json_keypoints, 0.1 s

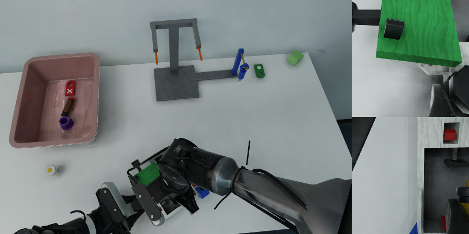R 210 -9 72, -3 6 -100, 87 48 0, 20. L 191 91 27, 34 -68 -65, -90 -44 0, 35. Camera 95 1 703, 45 -5 -89, -12 -99 0
{"right": {"points": [213.7, -15.8, 192.0, 192.6, -18.5, 72.2, 227.5, 0.8, 72.2]}, "left": {"points": [150.5, 172.8, 104.7, 166.4, 78.4, 27.2, 215.8, 103.0, 27.1]}}

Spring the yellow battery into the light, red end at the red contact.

{"right": {"points": [213.5, -16.7, 167.7, 199.9, -18.0, 47.8, 222.1, -6.0, 47.8]}, "left": {"points": [150.5, 172.8, 104.7, 172.5, 81.4, 27.2, 209.8, 100.0, 27.1]}}
